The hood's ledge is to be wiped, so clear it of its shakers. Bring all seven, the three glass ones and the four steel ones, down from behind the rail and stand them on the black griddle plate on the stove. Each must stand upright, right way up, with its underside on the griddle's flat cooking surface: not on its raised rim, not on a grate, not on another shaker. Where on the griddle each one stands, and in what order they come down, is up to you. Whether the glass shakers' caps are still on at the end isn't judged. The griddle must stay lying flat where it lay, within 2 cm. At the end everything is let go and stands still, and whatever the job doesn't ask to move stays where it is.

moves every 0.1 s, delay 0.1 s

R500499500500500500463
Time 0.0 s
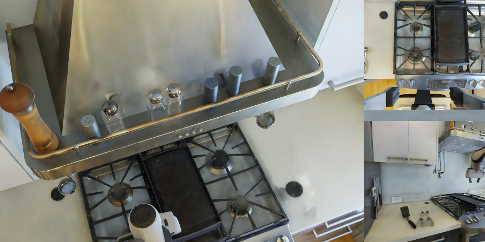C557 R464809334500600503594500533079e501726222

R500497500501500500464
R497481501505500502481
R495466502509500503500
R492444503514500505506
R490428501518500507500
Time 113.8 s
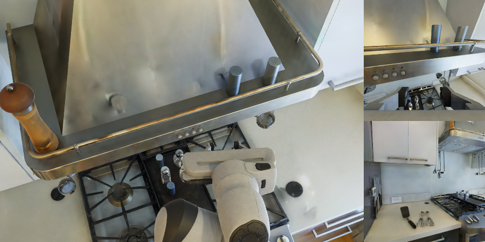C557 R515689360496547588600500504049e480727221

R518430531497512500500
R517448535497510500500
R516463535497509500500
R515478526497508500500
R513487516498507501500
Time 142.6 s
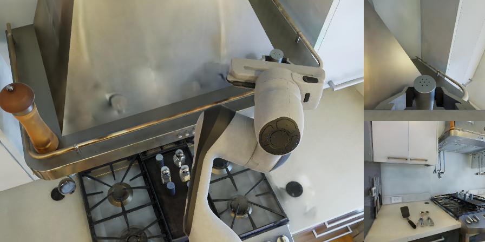C557 R545660399518536592598499481030e498721270

R508483466503491501500
R508493457502488500500
R505499449501487499500
R503505445501487499500
R497519448500486499500
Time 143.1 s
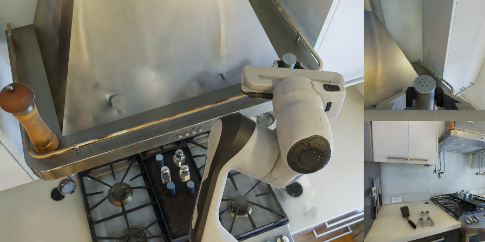C557 R549655388510534594599500490030e498720266

R492531454499485500500
R486543466499485500500
R483550475499485500500
R480553482499485500500
R479554485500485500500
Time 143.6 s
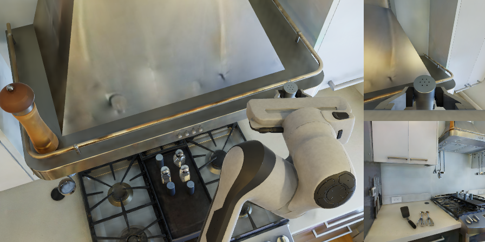C557 R549665376497537593600500504030e494719253

R479553485500486500500
R479551485501486500500
R479550485502487500500
R478549485502487500500
R479549485502487500500
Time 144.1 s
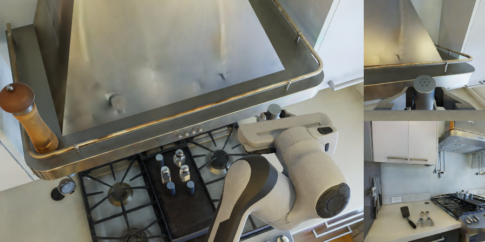C557 R544684375484542589598500518030e491720244

R478548486503487500500
R478548487503487501500
R478548488504488501500
R477547489504488501500
R477546490504488501500
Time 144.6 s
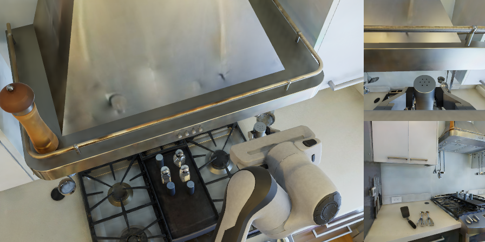C557 R538705374471546584595501533030e491721237

R477545491505489501500
R477545492505489501500
R477545493505490501500
R478544493506490501500
R477543494506491501500
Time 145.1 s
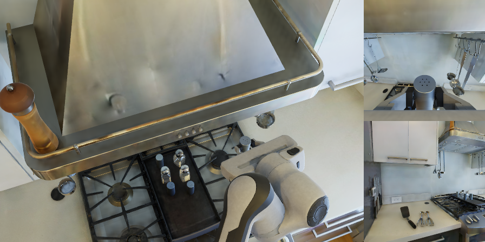C557 R531721375461547579590502544030e492722233

R477543495506491501500
R477542495506491501500
R478542496507491501500
R478542496507492501500
R479542497506492502500
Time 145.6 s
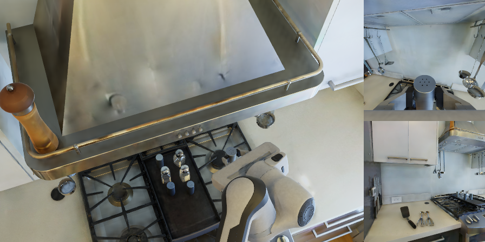C557 R524738376451547573584502555030e494722232

R479543497506492502500
R480543498506492502500
R481543500506492501500
R482544502506493501500
R482545505505493501500
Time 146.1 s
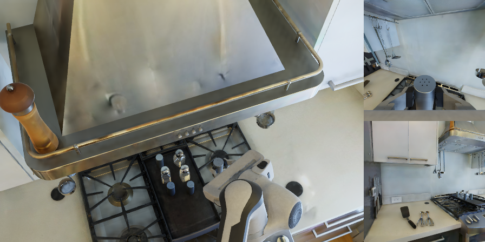C557 R516755375442546567576502565030e496722233

R483546507504493501500
R484548509504494501500
R484548509504496501500
R484548509504497501500
R485549509504499501500
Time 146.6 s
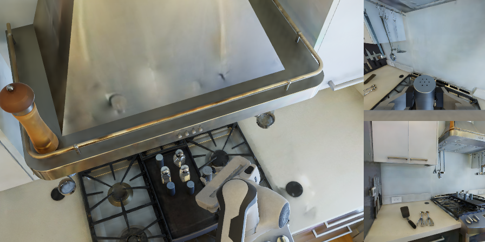C557 R509771376435545561569502572030e499721237

R485549508504500501500
R485549508504501501500
R485549508504502500500
R485550508503502500500
R486550507503503500500
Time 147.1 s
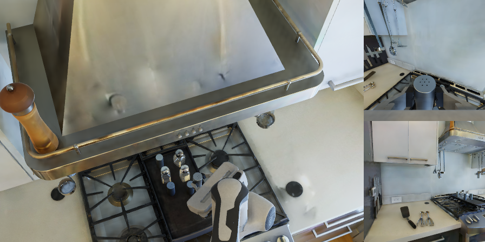C557 R502788379433544560567502574030e499720245

R486551507503503500500
R487552507503503499500
R487552507503502499500
R487552507502502499500
R487553508502503499500
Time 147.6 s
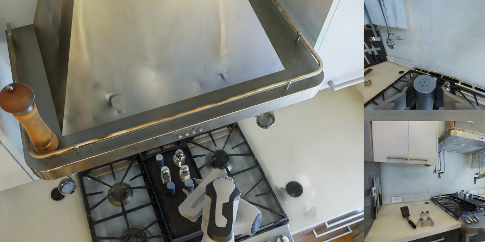C557 R495805380432543560567502574030e499719255

R487553507502503499500
R486553507502503498500
R486553506502502498500
R485553506502502499500
R486553507
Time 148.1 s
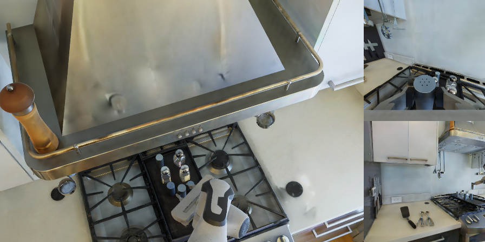C557 R488822382433543561568502574030e496721269

R487553508502502499500
R488553509502502499500
R491554509502502499500
R495551508502502499500
R498547507503503499500
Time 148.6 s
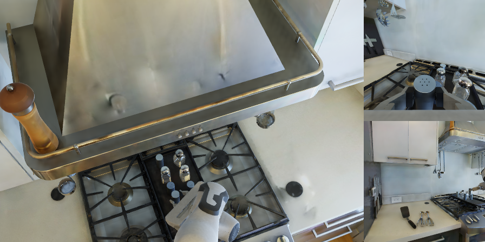C557 R483839383433543560567502574030e492725283

R500540507503503499500
R501530506503503499500
R502524506503503499500
R503520505503503499500
R504518504503503499500
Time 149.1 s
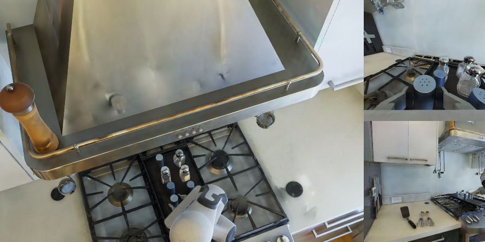C557 R481851384432544559567503574030e490730294

R504517504503503499500
R504514504503503499500
R504514504504503499500
R504515503504504499500
R504516503504504499500
